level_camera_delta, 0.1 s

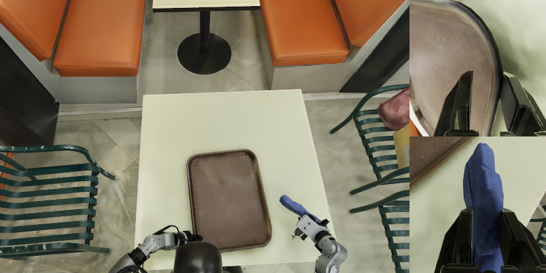R 368 1015 156, -23 68 70, 65 -43 63, 19. L -12 1154 89, 63 77 9, -76 64 -14, 23. Camera 1173, 1 91 42, 100 -1 0

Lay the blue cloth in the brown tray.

R485501512501496500481 L499499499498499498501
